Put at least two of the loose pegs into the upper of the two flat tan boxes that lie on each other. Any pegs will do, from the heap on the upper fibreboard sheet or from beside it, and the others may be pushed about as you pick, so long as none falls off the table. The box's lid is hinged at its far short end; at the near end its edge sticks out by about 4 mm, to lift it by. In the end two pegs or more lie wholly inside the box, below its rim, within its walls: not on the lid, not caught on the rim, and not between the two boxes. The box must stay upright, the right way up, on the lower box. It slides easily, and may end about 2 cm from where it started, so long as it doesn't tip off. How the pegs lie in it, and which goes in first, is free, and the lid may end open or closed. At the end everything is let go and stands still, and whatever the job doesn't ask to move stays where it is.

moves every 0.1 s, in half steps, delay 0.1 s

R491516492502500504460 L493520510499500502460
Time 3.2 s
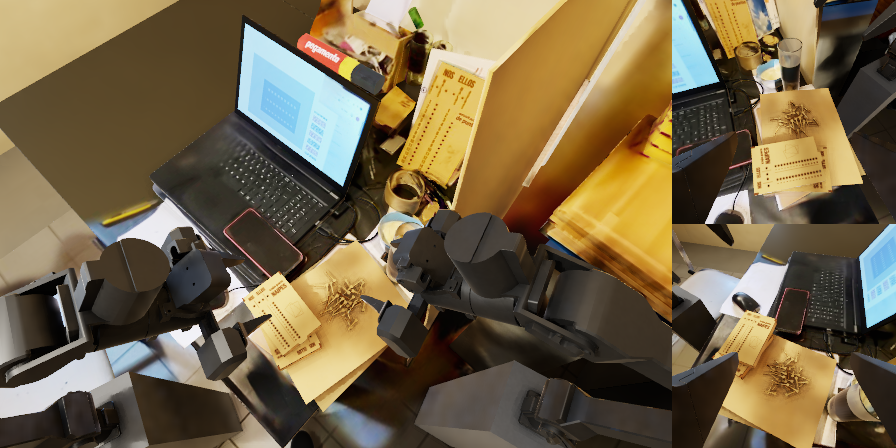C563 R519630290435565540551498586086 L476631288568565535547498412087

R481532485503500507460 L486538517498498503460
R463560472505500511460 L476572532497496505460
R453574463510498514460 L468588539495498507460
R448586456510498517472 L463602547494498508473
R449584457510498517485 L464600545495498507488
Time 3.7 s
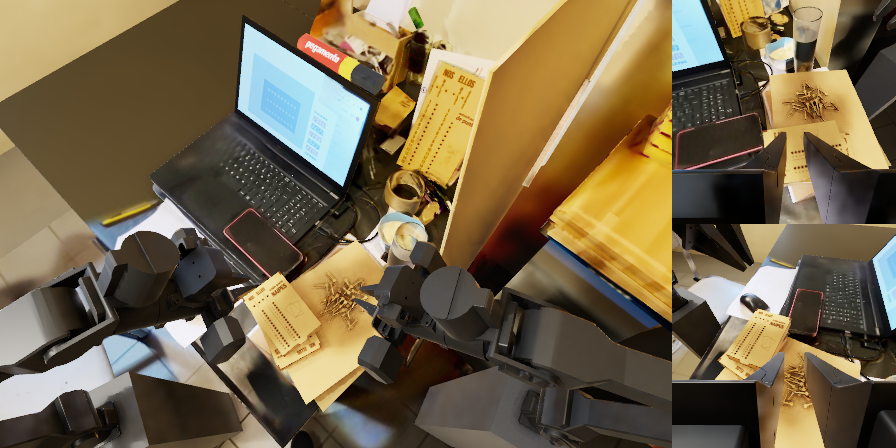C563 R510645282429556543550498587000 L469649296564569534549497413000

R448586456510498517500 L465596544495496507500
R448586456510500517500 L467590540495496507500
R452580460510498517500 L477566530497498505500
R456572465509500516500 L484544520
R468552476505500511500 L493520510
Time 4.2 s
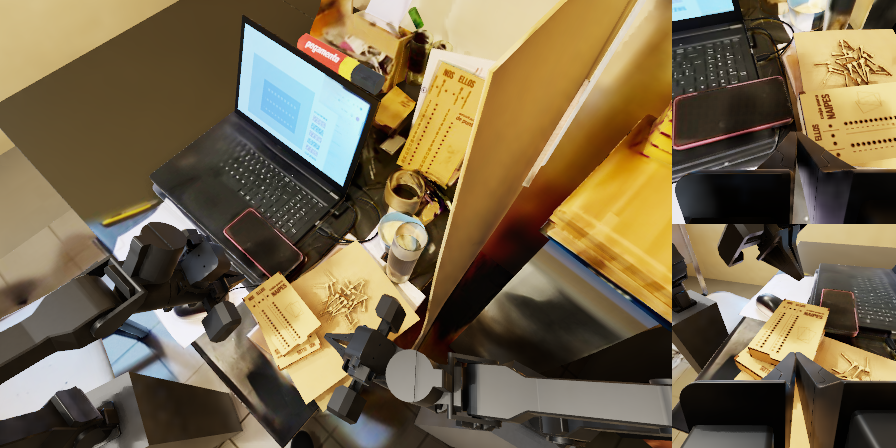C563 R498664272422542546549498587000 L462667304560573533551496414000

R479536481503500507500 L498508503
R492518494
R496506495
hold
hold
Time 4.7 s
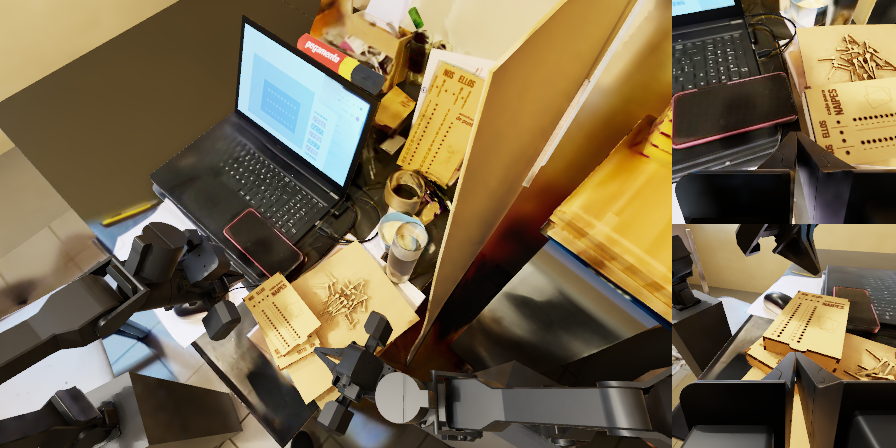C563 R495671269420538546549498587000 L461669304560573532551496414000

hold
R497512505 L506506502
R492526509 L509512504
R489534509 L513520506
R487538508 L514522507
R488524511 L515520506
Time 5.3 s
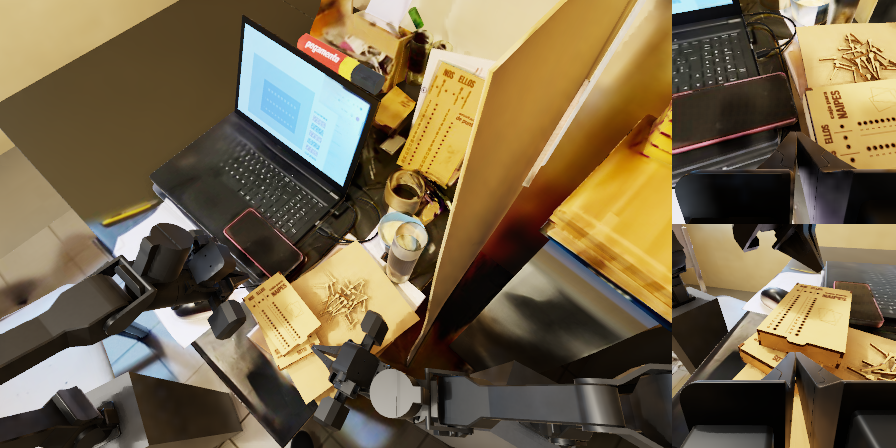C563 R493676271420538547550498587000 L464672305560573533551496414000

R488510511 L515520506
R489504509 L514518505
R487502508 L509512504
R493502507 L507506500
L504504498
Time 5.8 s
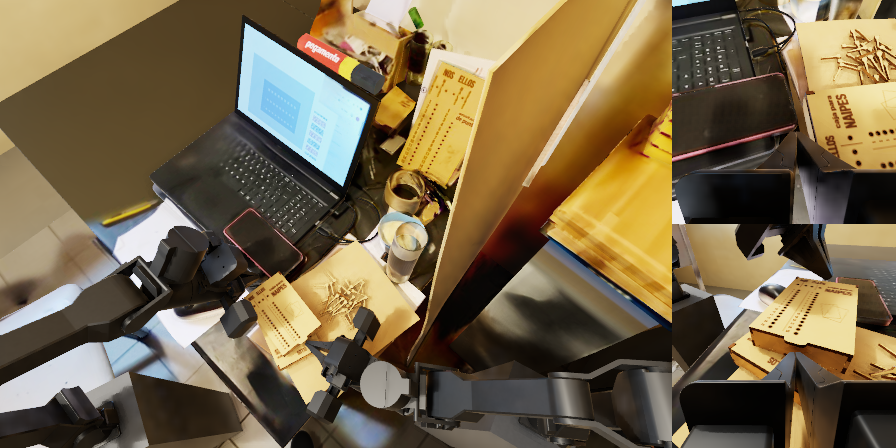C563 R490678273420538547550498587000 L467676306560573533551496414000

R498490499 L504504498
R500484500502498501500 L503500495
R499476502504498508500 L503500495
R499474502506500512500 L503500495
R498474503510500514500 L503500495
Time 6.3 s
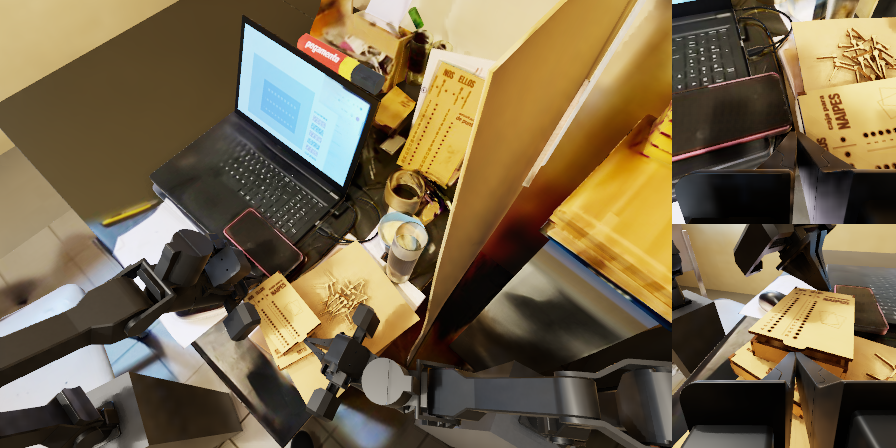C563 R490674274418534547549499587000 L468676305560573532551496414000

R495474507509500516500 L503498495
R491480513508500513500 L503502495
R487482515506500512500 L502498497
R484482516506500509500 L503500495
R486478517506500509500 L505502493
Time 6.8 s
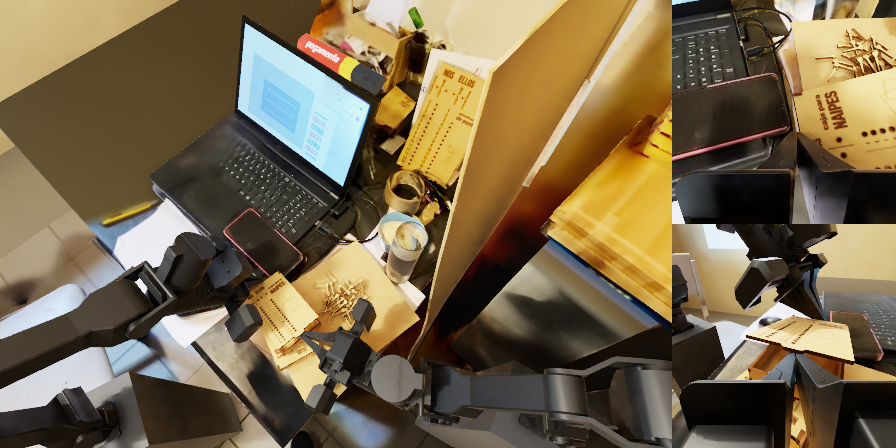C563 R487669276415521548549499587000 L468676305559573534552498415000

R489470516504500508500 L505500493
R490464515 L506498492
R490464510 L486486500
R489462512 L468476504
R488466514 L454460485502494497500
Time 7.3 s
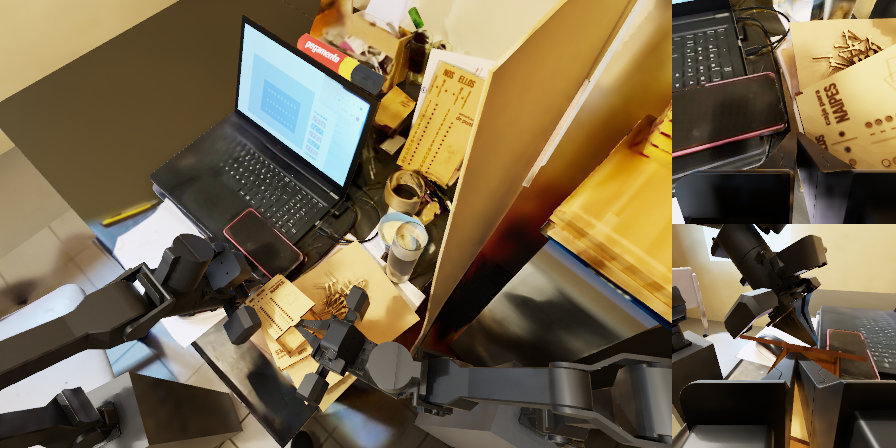C563 R484662280415518549550499587000 L467675304560573533551496414000

R487464515 L449450462507490493500
R485466519 L445448450508486488500
R484468520 L447450451509486487500
R482472522 L448452452508486488500
R482472522 L450454453508488488500
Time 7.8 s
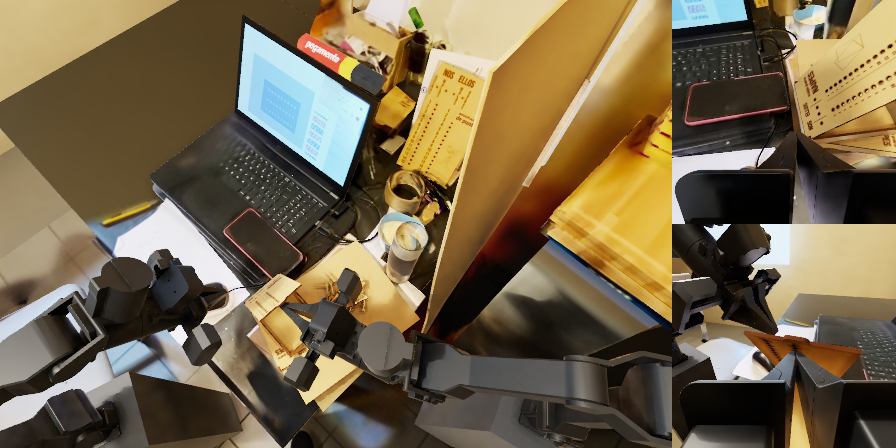C563 R480653285415518549550499587000 L453660294562565544559497420000

R480476525 L459464464506490492500
R479480527 L471476475505494493500
R478480528 L486488488
R478482528 L495496497
R479486527
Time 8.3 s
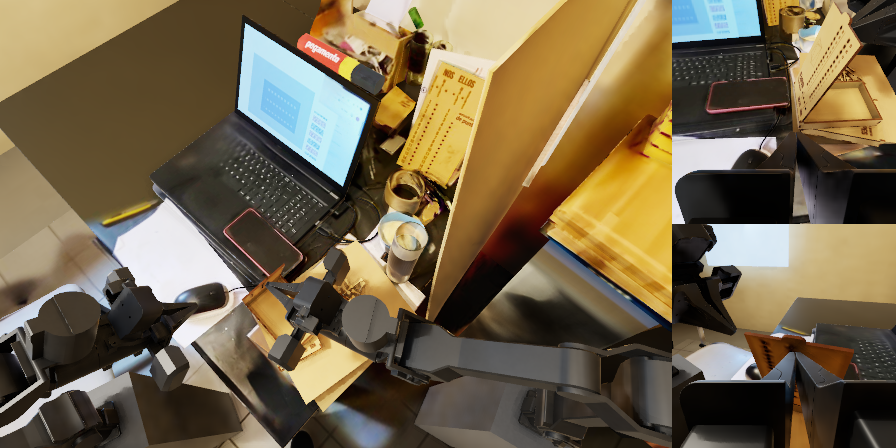C563 R476649292415518549550499587000 L447654288563560549563497422000

R480488525
R488494514
R495498504
hold
hold
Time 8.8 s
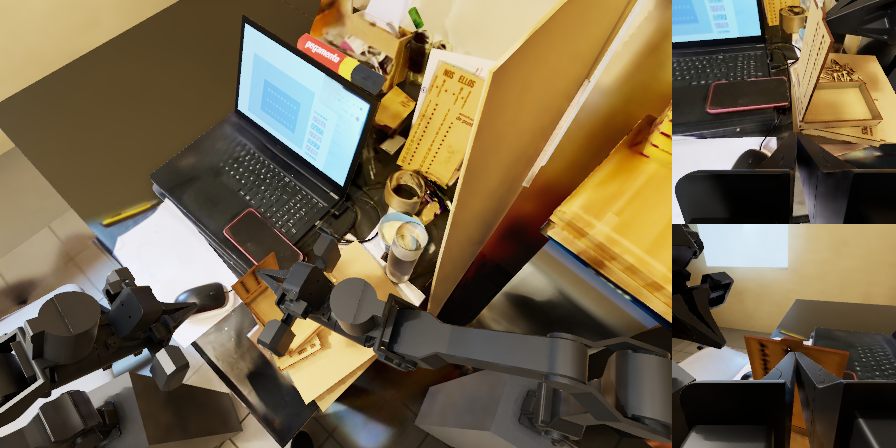C563 R472647295415518549550499587000 L447655288563560549563497423000

hold
R519508494492502490514
R538514487485504480513
R561530489474506467511
R577540495468510458500
R569544509460516448500
R551546518455518442500
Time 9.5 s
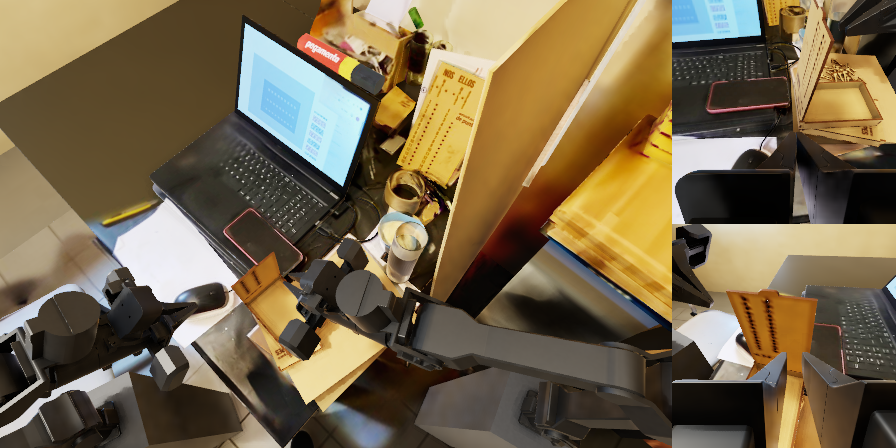C563 R486652294426548548555502583011 L447654288563560549563497423000

R544548531453520438500
R544554538454522436500
R540554533456524438500
R536552529458522437500
R531566526468518451500
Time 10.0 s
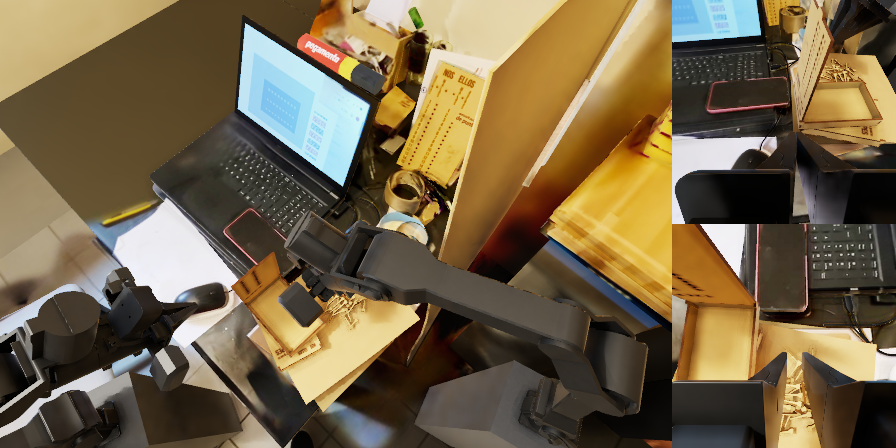C563 R497664301479594527572497569011 L447655288563560549563497423000

R529580525477514462500
R517570517487510476500
R510546510490508483500
R503520502496504492500
R503506499
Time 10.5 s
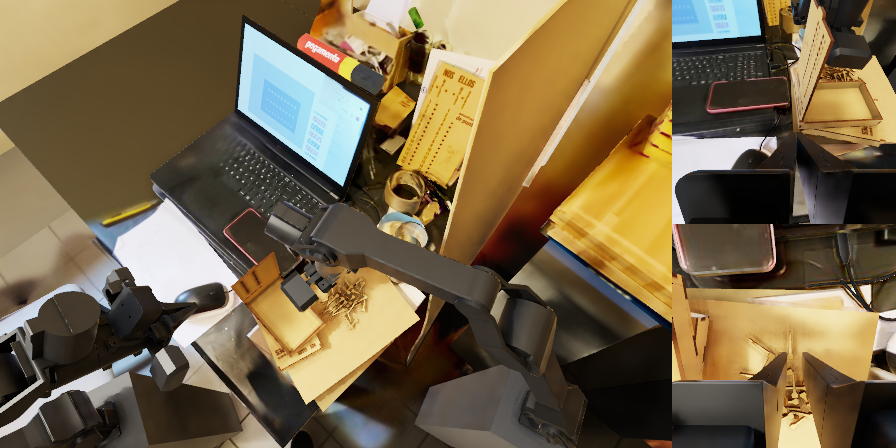C563 R502678305501599515576489564011 L447655288563560549563497423000

hold
hold
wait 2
R494512505
R485528511
R488528511
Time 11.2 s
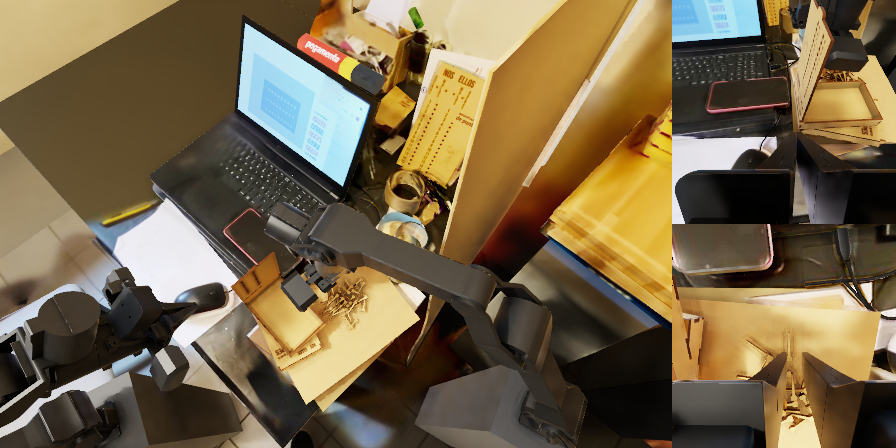C563 R500680306501599515576489564011 L447655288563560549563497423000

R494522505
R499516502
R498514499
R498508499
hold
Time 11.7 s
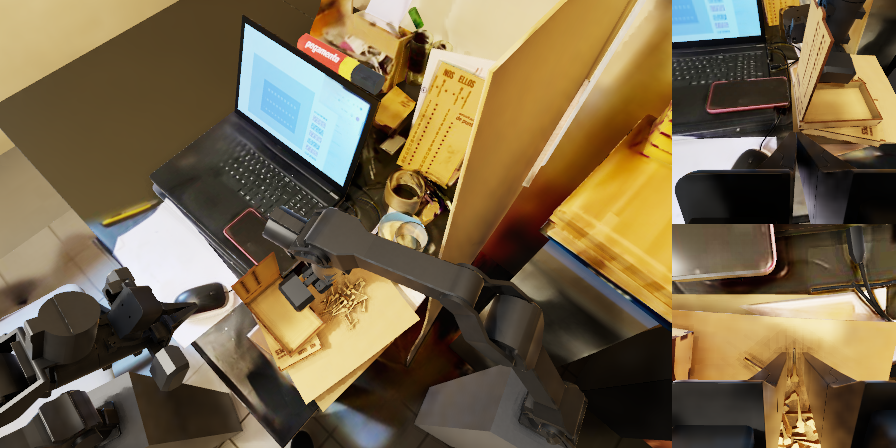C563 R500684306501599515576489564011 L447655288563560549563497423000

hold
hold
R500500500500498500488
R500498500500498500488
hold
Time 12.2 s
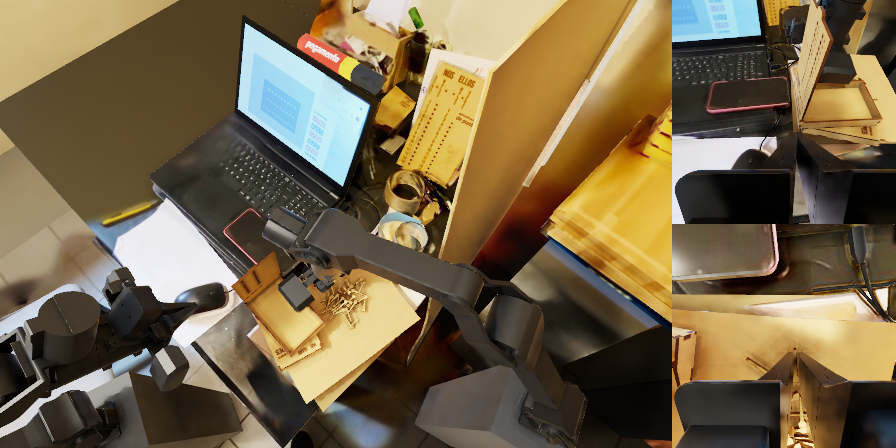C563 R499684306501599516576489565002 L447655288563560549563497423000

hold
R502488501
R500474500
R498460499
R496452495
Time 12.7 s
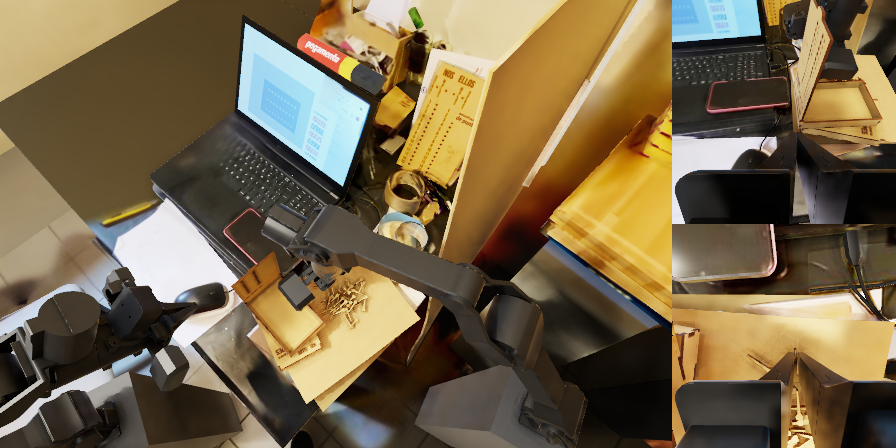C563 R500680307501599515576489564002 L447655288563560549563497423000

R497456493
R496460495
R497478498
R498490499
hold
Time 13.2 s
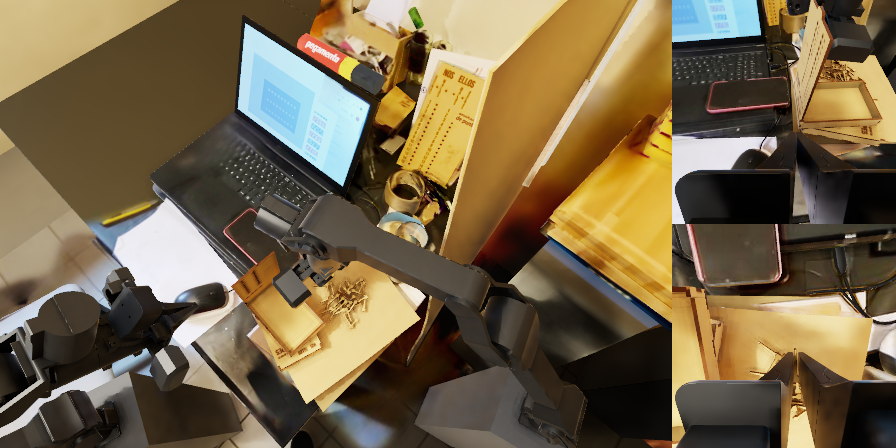C563 R499673305501599515575489565002 L447655288563560549563497423000

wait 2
R509492480499498504498
R516484460500494510498
R511474425502486521498
R502468402503478531498
R460478404506470541498
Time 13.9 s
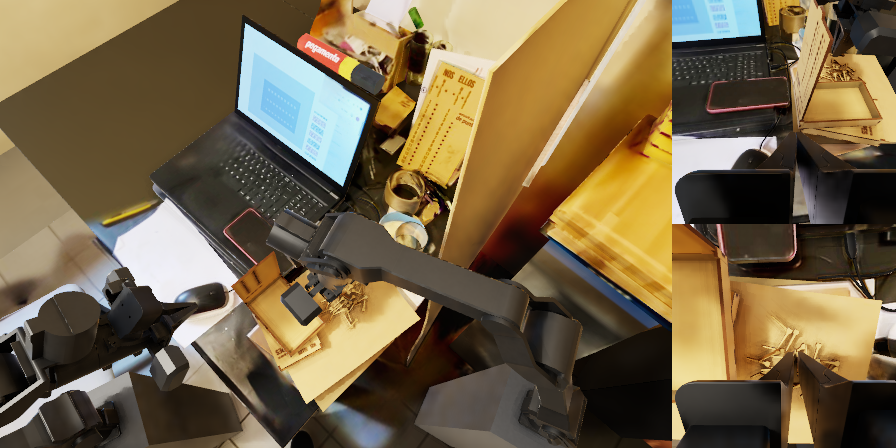C563 R501668292487598517571497571002 L447655288563560549563497423000

R424488420509466547498
R421498443510470541498
R436502458510476534498
R459516479506488519498
R472528488503496507498
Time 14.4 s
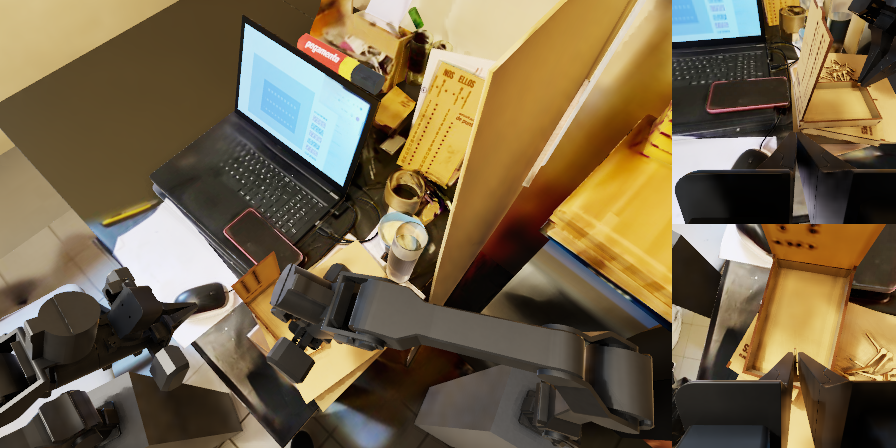C563 R486669279454587517552511585002 L447655288563560549563497423000

R484534499
R489536502
R494520501
R497506501
hold
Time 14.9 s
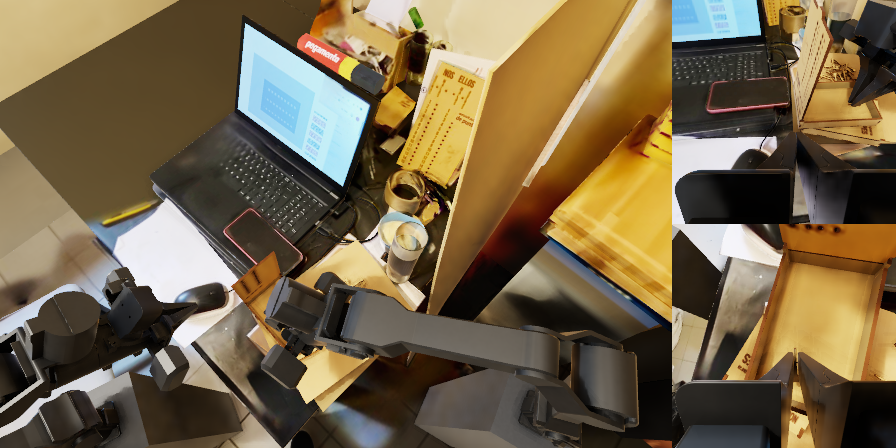C563 R484675279454587517552511585002 L447655288563560549563497423000

hold
R500498500499500502514
R500496500499500502511
R508478498500500500509
R516456499500500500495
R539460503486518493500
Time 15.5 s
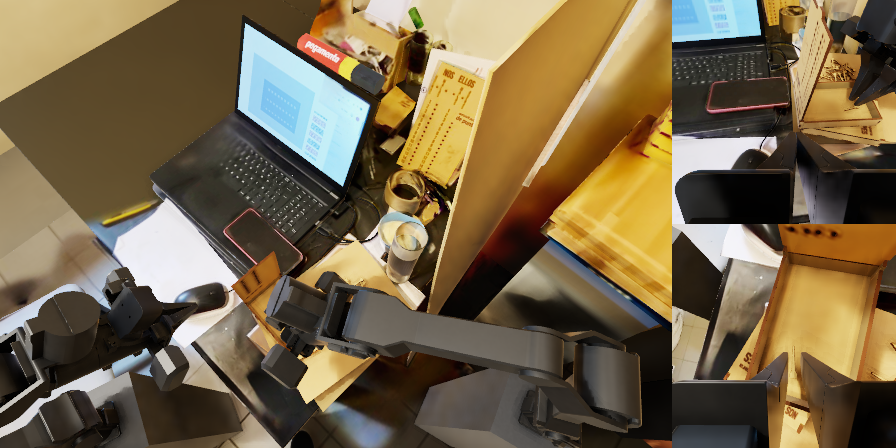C563 R485672279454587517552511585010 L447655288563560549563497423000

R561472511473538486500
R584490519464556478500
R592498522464564475500
R587508522468566473500
R578512520472566473500
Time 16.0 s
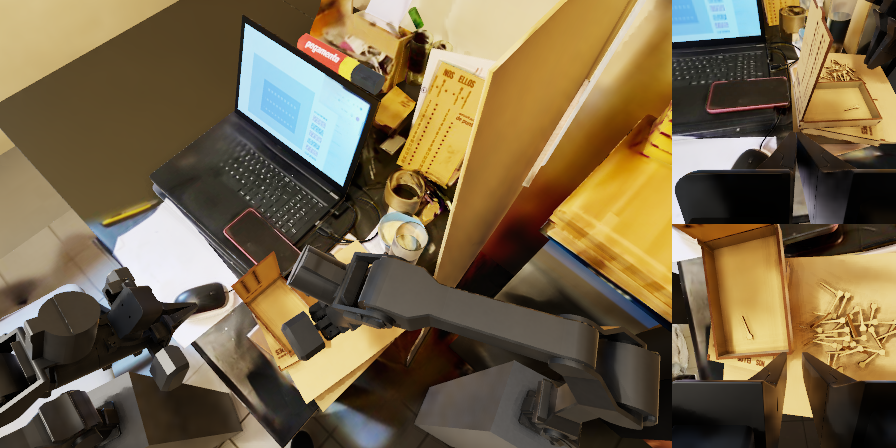C563 R501667283475596510583516554011 L447655288563560549563497423000

R568534518478560475500
R563556514483554476500
R544552511488540482500
R528538505492526487500
R512516501496512495500
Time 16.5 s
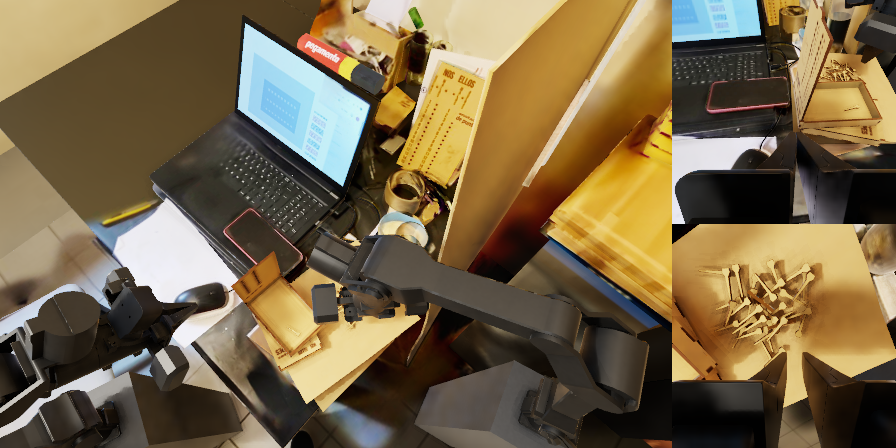C563 R515676287497600501600503508011 L447655288563560549563497423000

R503506499
hold
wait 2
R500508507500498500500
R498520513500494500500
R495522514500494500500
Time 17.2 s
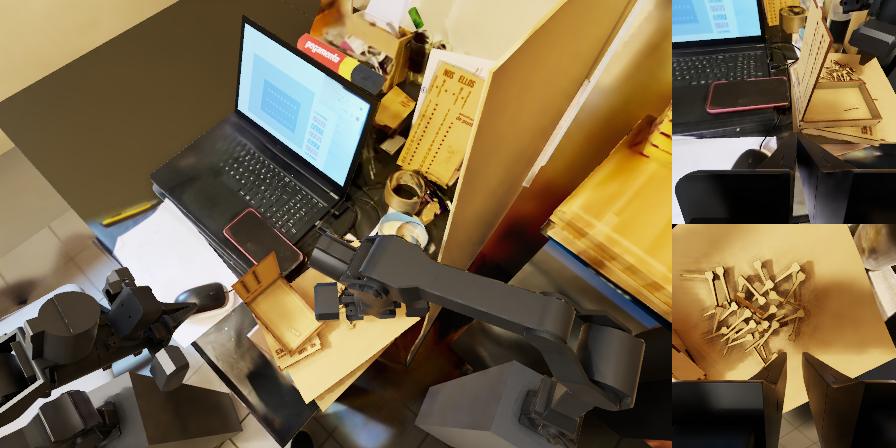C563 R515678288498600501600502508011 L447655288563560549563497423000

R496522509501494498500
R498516503
R501514503
R500510500
R500510500
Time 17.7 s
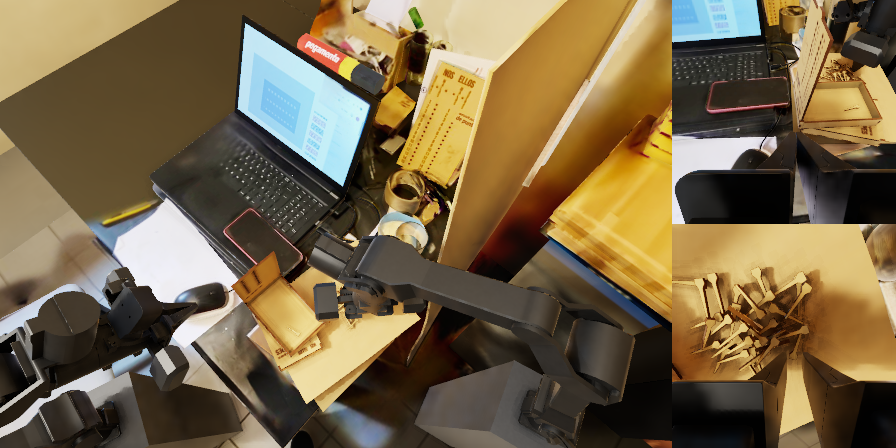C563 R515682289499600502599501510011 L447655288563560549563497423000

R500506500
hold
hold
hold
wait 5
R501500498500500500488
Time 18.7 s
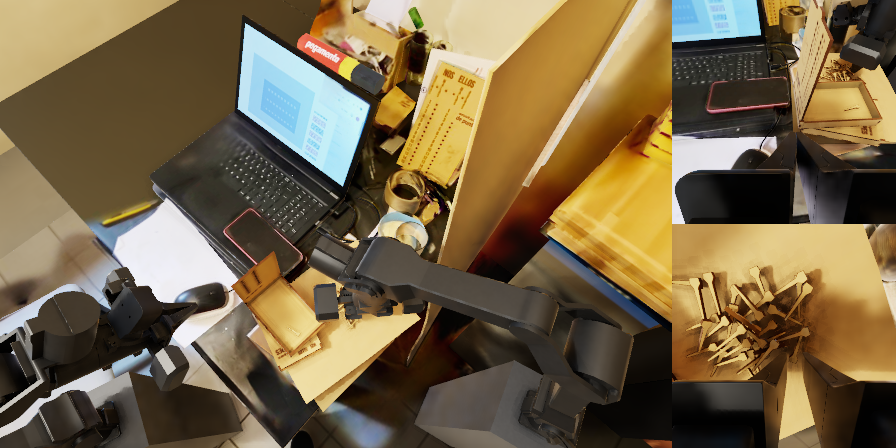C563 R515683289499600502599501510011 L447655288563560549563497423000

R500500500500500500488
hold
hold
R498486499
R498476499
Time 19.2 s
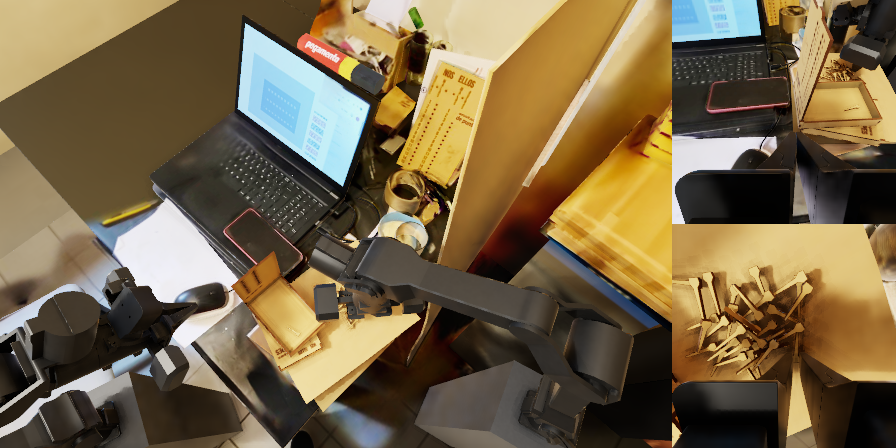C563 R515683289499600502599501510004 L447655288563560549563497423000

R497462501
R496454499
R496456499
R496462499
R496480499
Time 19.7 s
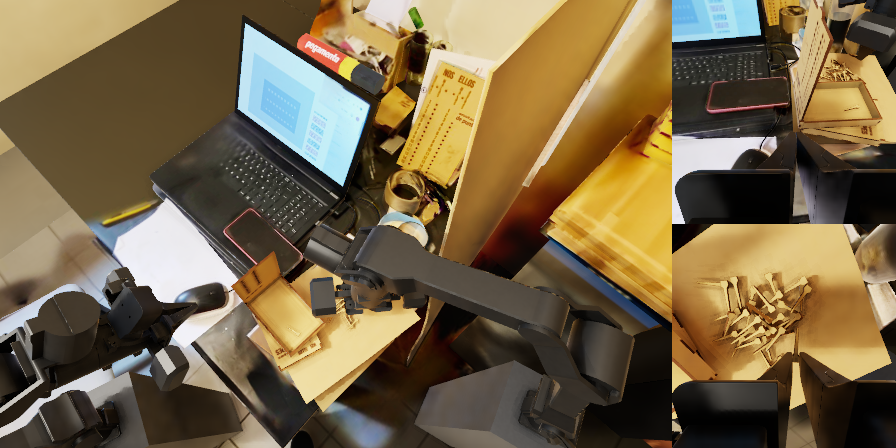C563 R514673289499600501599501511004 L447655288563560549563497423000

R498494499
hold
hold
hold
hold
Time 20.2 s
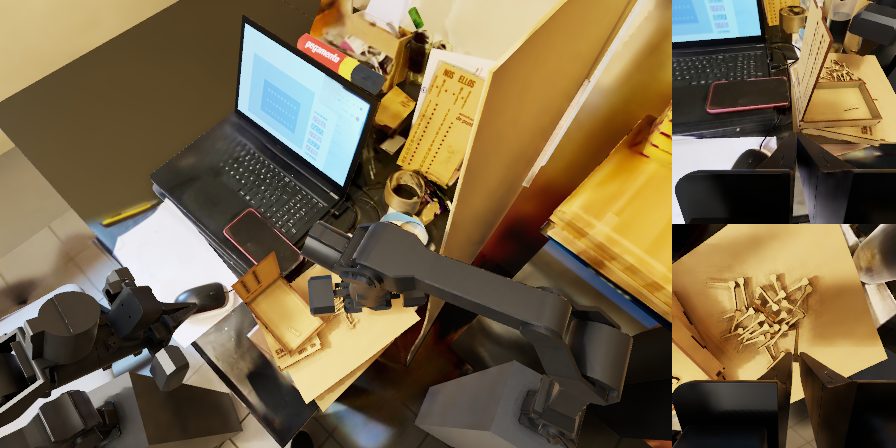C563 R513672289499600501599501511004 L447655288563560549563497423000

hold
hold
hold
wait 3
R488486496503494509496
R474472492507486517496
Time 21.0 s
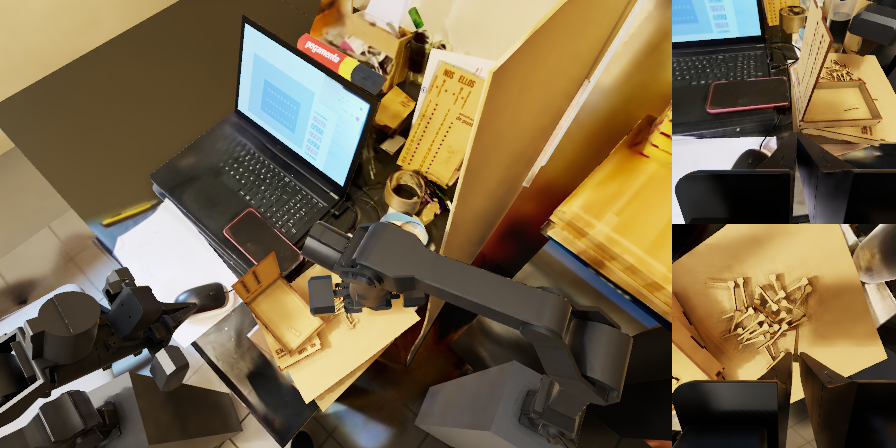C563 R513672289498600502599502511004 L447655288563560549563497423000

R438466484514476532496
R411468475520466541496
R401480470524466543496
R403492472526468540496
R426508480521478529496
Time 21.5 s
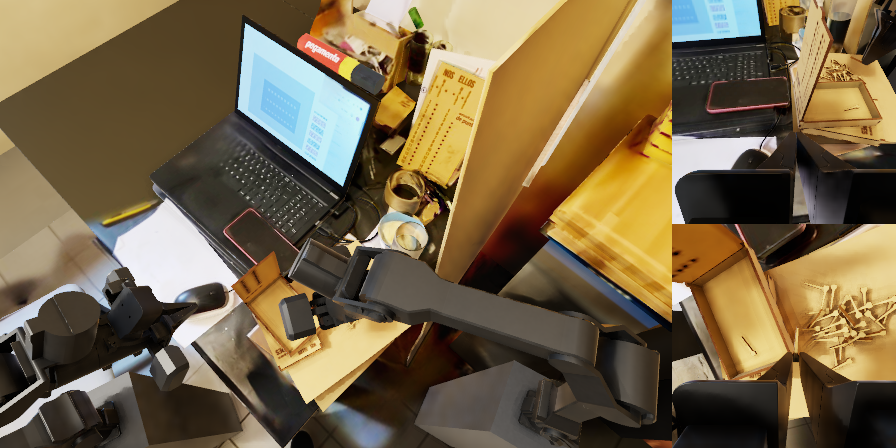C563 R494666283464592513588529538004 L447655288563560549563497423000

R448512488515484520496
R471524497508494510496
R481534499
R487538501
R491534503
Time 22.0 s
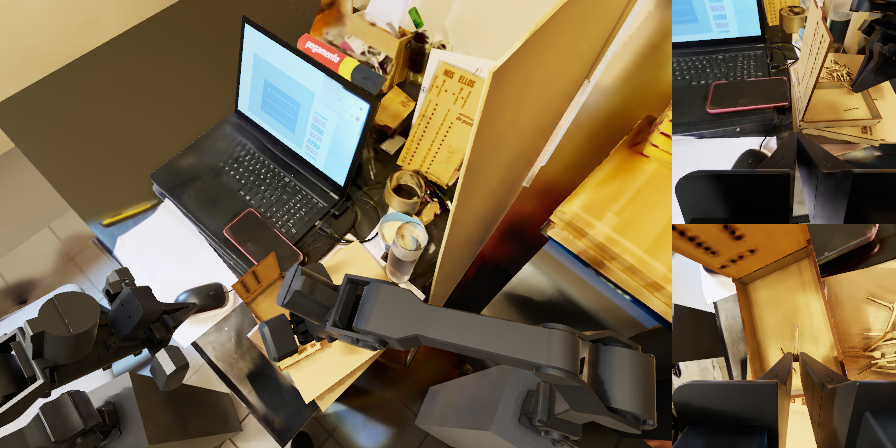C563 R486672281454587517582534547004 L447655288563560549563497423000

R496520502
R499508502
hold
hold
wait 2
R501500498500498500526
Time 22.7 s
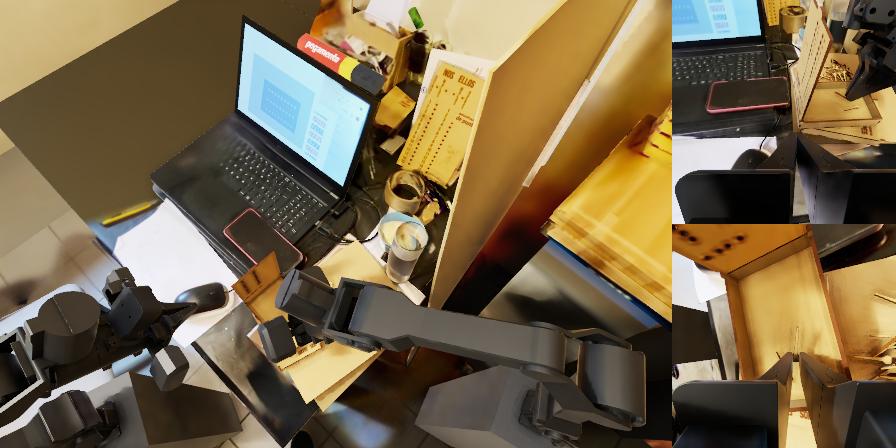C563 R485675281454587517582534547004 L447655288563560549563497423000

R502500501500500500526
R507476497500500500521
R513452495
R536434486512480496500
R554426482525462495500
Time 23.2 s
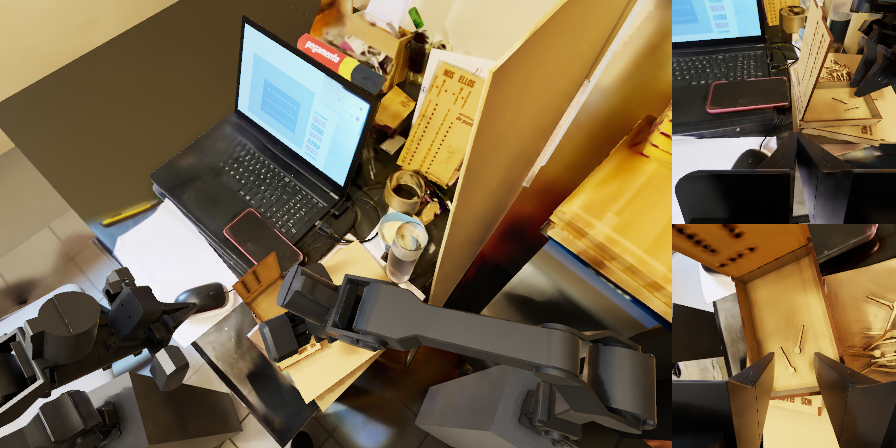C563 R488668280454587517581533549030 L447655288563560549563497423000

R566434478535446492500
R569440477537442492500
R553458480527454492500
R536472486521468495500
R516488494508486498500
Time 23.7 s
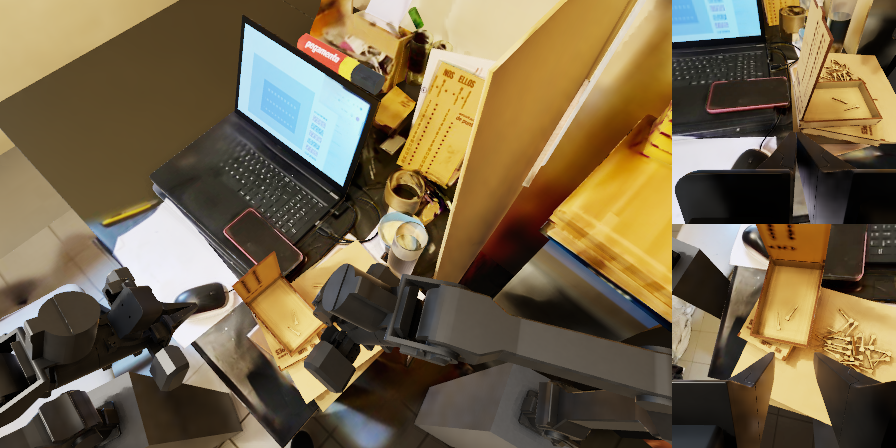C563 R502655276451585519555513583030 L447655288563560549563497423000

R506496499
hold
hold
hold
hold
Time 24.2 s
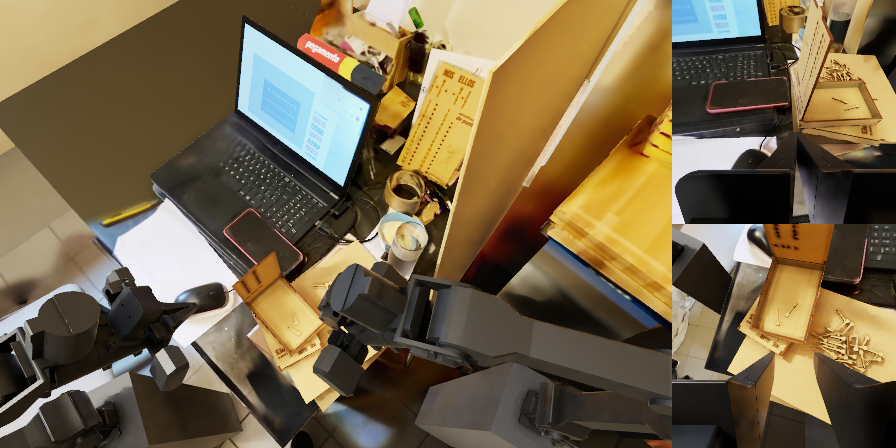C563 R504654276451585519551511585030 L447655288563560549563497423000

hold
hold
hold
hold
hold
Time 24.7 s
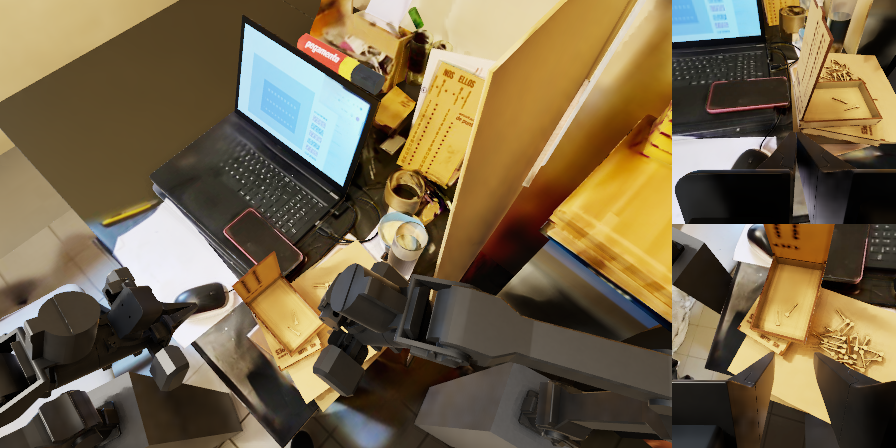C563 R504654276451585519551511585030 L447655288563560549563497423000

hold
hold
hold
hold
hold
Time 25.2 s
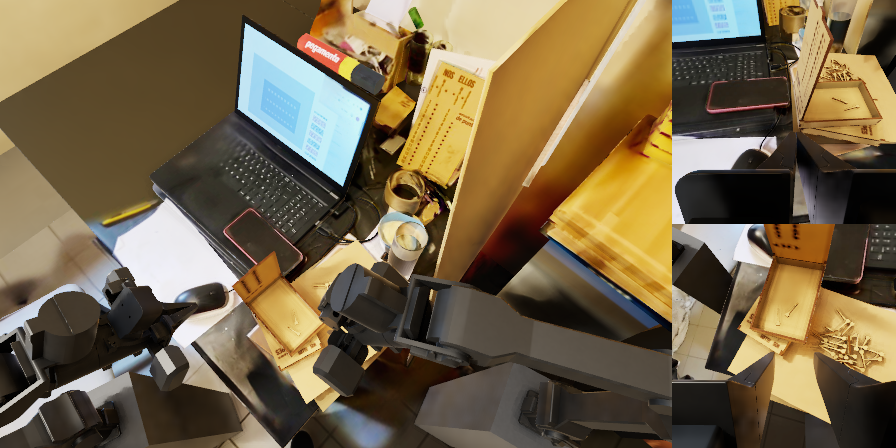C563 R504654276451585519551511585030 L447655288563560549563497423000

done
